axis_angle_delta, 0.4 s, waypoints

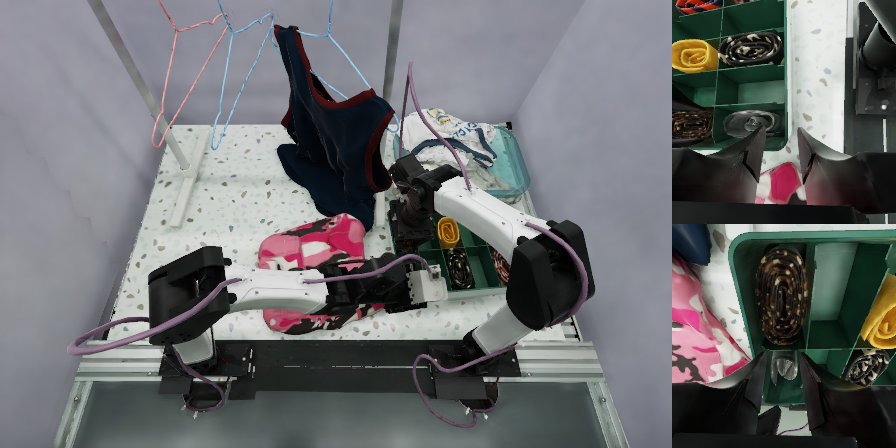R 264 -168 96, 18 0 -98, 10 -100 2, 38. L 132 -165 111, 17 -84 -51, -98 -9 -18, 37. Camera -107 12 854, 48 0 -87, 0 -100 0

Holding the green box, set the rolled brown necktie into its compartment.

right position: 0.9 0.4 -1.6; rotation: 0.58 -0.81 0.01 2.3; gripper: 3.8
left position: 0.0 -1.4 -1.3; rotation: -0.98 -0.09 0.15 0.8; gripper: 3.7
